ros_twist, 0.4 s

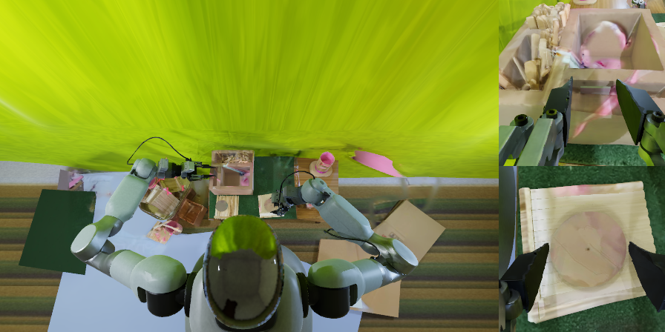R 330 -104 14, 1 50 -86, 100 -1 0, 67. L 465 169 110, 11 -91 -39, -99 -9 -7, 37. Camera 47 -11 1243, 37 1 -93, 1 -100 -1

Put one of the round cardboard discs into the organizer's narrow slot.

right_twist: {linear: {x: 0.000, y: 0.001, z: 0.003}, angular: {x: -0.01, y: 0.00, z: -0.01}}
right_gripper: {position: 0.058}
left_twist: {linear: {x: -0.027, y: -0.092, z: 0.086}, angular: {x: -0.11, y: 0.48, z: 0.42}}
left_gripper: {position: 0.032}
